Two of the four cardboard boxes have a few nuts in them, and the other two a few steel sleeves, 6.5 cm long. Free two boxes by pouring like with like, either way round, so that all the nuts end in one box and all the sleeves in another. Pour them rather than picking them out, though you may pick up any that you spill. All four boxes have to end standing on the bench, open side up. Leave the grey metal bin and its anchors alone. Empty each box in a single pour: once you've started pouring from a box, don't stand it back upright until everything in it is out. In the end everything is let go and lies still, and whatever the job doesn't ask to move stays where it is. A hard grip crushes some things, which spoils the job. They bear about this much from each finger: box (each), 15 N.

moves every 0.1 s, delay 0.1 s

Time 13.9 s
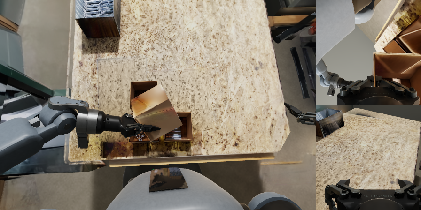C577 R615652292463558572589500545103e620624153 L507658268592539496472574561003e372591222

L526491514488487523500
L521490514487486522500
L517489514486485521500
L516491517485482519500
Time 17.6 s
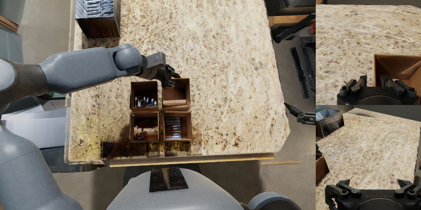C577 R615652292463558572589500545103e620624153 L527699320566575502504499400038e412593277

hold
hold
hold
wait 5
R495501503500499500460 L497495500
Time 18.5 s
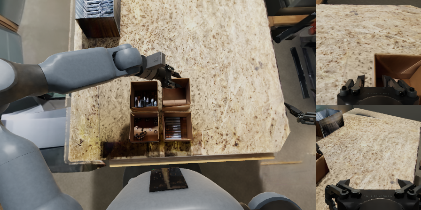C577 R615652292463558572589500545103e621624154 L527699319566575502504499400039e412593277

R490501507500498500460 L494490499
R476503515499496499460e516481510 L487476499
R466504521499494499465e523474516 L482466498
R452509523498489498478 L473458499501496499500
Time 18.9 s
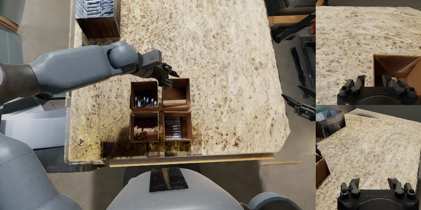C577 R607653298461559571587499549053e626620159 L522691319566575502504499400039e406588272

R446509526498487498488 L469456496501492499500
R441508526498484497500e536476549 L463465489502485497500
R442507524498482497500e535470556 L462475484503480496500e448502446
R443510520497481497500 L457484476501479496500
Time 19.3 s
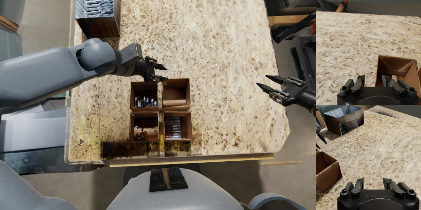C577 R585656308449562559574498567041e638612177 L506677319566572520527502404039e390583255

R446510519498481497500 L459483474502480496500
R447510516498480496500 L455484475502481496500
R448510514497479496500 L454486474501482496500
R447509512497479496500 L451487476502481496500
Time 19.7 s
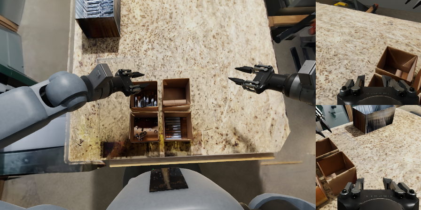C577 R562659315437567540552497585041e646604204 L486671311561568541554503416039e374591225

R449510511497479496500 L451487476502482496500
R448511507497479496500 L450488475502483496500
R449512506497479496500 L448487477502484497500
R447513504498480496500 L447488476502485497500
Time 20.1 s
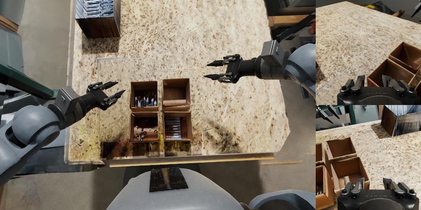C577 R540663318432571518523498597041e644598234 L463666302551564558574502433039e372606188

R447514504498481496500 L446486478502485497500
R443515500498484497500 L444488478502486497500
R442516500498488498500 L442489478502487497500e540505431
R440519497499494499500 L440491478501487498500e538488441
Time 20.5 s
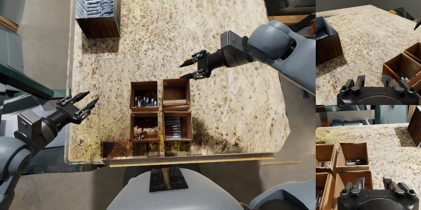C577 R517668318433574500500500600041e633595259 L441660293541559569585501448039e385619155

R440520497 L437493477500488499500
R449520493 L436493478501489499500
R457519493 L435492479501489499500e529479468
R473515497 L435492478500491499500e522471476
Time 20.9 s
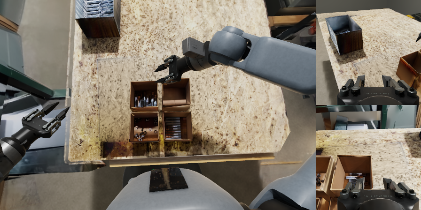C577 R496676317433575500499500600041e622596274 L417656284532557576592500461039e399615137

R484511499e486496513 L435494476500492499500
R494505502e492491507 L441495480500493499500
R499502501 L450496483500494499500e507482493
L466497489500496500500e502479497
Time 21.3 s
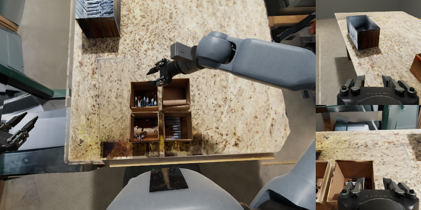C577 R492679317433575499499500600041e617596278 L396653276527556579595498469039e406608131

L476500492499497500500
L490499497
Re498493501 L495500499
Re498493501
